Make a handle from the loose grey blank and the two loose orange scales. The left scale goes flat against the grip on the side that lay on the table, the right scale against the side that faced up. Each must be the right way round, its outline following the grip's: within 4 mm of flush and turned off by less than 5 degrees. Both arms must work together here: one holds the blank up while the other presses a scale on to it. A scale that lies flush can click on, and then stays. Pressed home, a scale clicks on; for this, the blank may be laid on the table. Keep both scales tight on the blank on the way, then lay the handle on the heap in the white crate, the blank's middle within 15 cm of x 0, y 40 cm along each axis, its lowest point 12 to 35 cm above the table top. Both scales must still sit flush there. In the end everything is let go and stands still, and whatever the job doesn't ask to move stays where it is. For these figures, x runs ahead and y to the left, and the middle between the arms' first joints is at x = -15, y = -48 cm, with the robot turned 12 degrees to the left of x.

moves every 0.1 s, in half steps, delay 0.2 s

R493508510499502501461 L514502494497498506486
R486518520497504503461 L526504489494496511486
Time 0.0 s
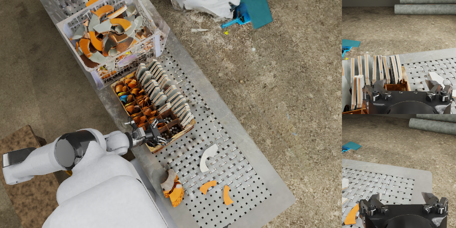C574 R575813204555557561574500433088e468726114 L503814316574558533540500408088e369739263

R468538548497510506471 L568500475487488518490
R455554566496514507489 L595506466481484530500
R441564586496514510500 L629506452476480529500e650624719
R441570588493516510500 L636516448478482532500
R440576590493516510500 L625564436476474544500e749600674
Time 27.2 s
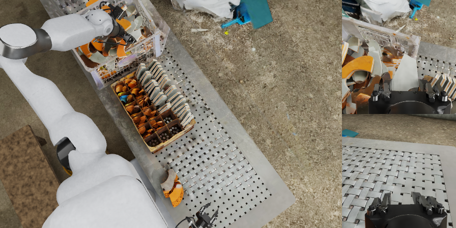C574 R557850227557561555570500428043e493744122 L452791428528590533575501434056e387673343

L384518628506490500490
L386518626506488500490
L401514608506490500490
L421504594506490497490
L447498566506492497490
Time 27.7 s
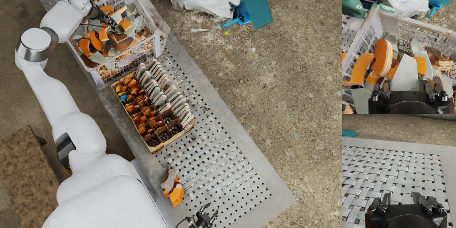C574 R557850227557561555570500428043e493744122 L425798455526590534578502438056e393690349

L463492548506492497490
L480492525
L491492514
L496492507
L496494504
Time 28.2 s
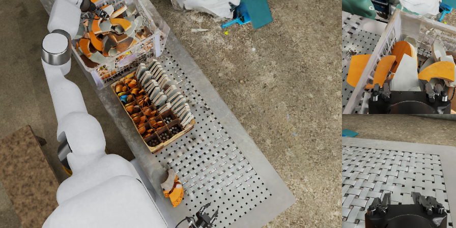C574 R557850227557561555570500428043e493744122 L416800466526589537581502441056e404705353

L496494504
L496494504
L496496504
L500498503
L501498501
hold
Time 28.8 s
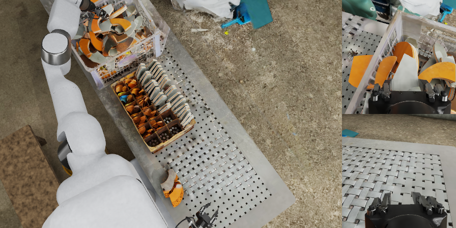C574 R557850227557561555570500428043e493744122 L415799467525589538581502441056e404705353

hold
hold
hold
L504500499499498501490
L510502496
L517502495497502500490
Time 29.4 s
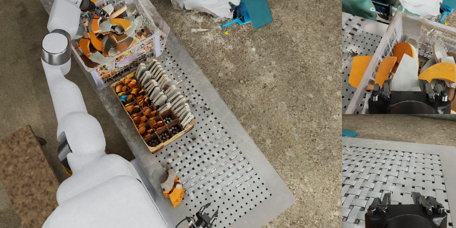C574 R557850227557561555570500428043e493744122 L415799467525589538581502441056e404704353

L514504492
L516504496496500501490
L514504494
L516504496
L514506494499500501490
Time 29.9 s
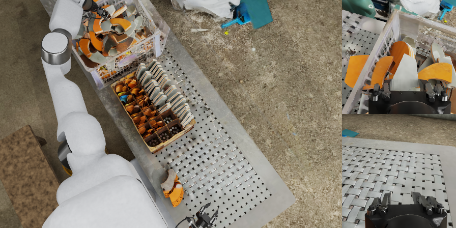C574 R557850227557561555570500428043e493744122 L418800466524590536581502441056e405704353

L513506493497500503490
L516506493
L517504495496500501490
L513506493e511498506
L514506497
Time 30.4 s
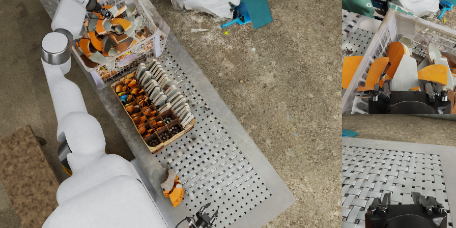C574 R557850227557561555570500428043e493744122 L422800465523591534581502441056e405704353

L509508494497502503490
L511506494
L516508496
L511510494497500503490
L510514493
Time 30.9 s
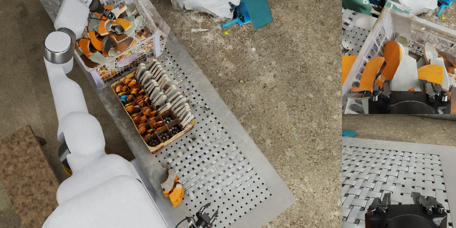C574 R557850227557561555570500428043e493744122 L425802464522592532581501441056e407704354

L511514497
L504512499
L500514500
L500516500
L501516499
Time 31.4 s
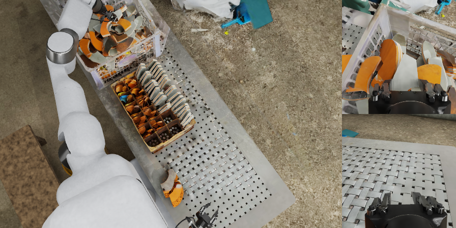C574 R557850227557561555570500428043e493744122 L427804463521593531581501441056e408705354

L500518497
L500500500
L500500500500500500490
hold
hold
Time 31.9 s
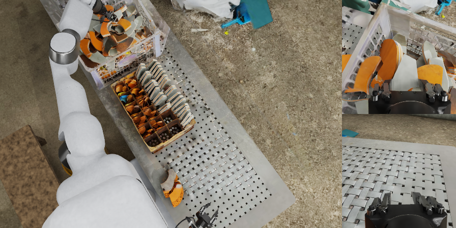C574 R557850227557561555570500428043e493744122 L426805463522592531581500442056e410706354

L499502499500500500519
L499502499500500500519
L499502499500500500516
L501502499500500500505
L500492497
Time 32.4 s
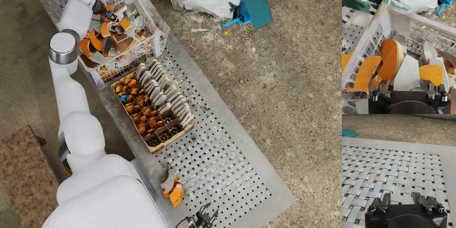C574 R557850227557561555570500428043e493744122 L426805463522592531581500442071e409706354

L497482494501500499500
L492460491506500497500
L489446483506502497500
L490438479504502496500
L493440479506502494500
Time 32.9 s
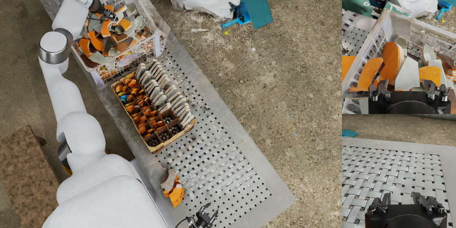C574 R557850227557561555570500428043e493744122 L426801463524591534582500443073e403702353

L495458483
L493478484501502501500
L502494490
L499502493
L499504496
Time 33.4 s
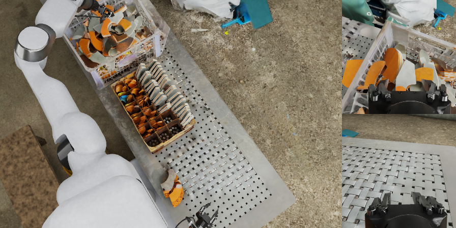C574 R557850227557561555570500428043e493744122 L424787460527589538581500442073e392688348

hold
hold
hold
hold
hold
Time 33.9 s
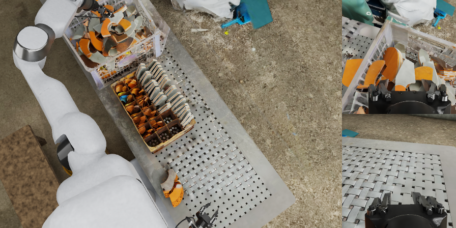C574 R557850227557561555570500428043e493744122 L424788459527589538581500442073e392687348

hold
hold
hold
hold
hold
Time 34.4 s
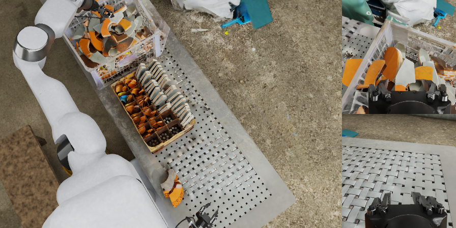C574 R557850227557561555570500428043e493744122 L424788459527589538581500442073e392687348

hold
hold
hold
hold
hold
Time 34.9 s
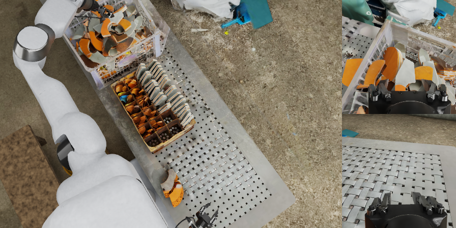C574 R557850227557561555570500428043e493744122 L423788459527589538581500442073e392687348

done
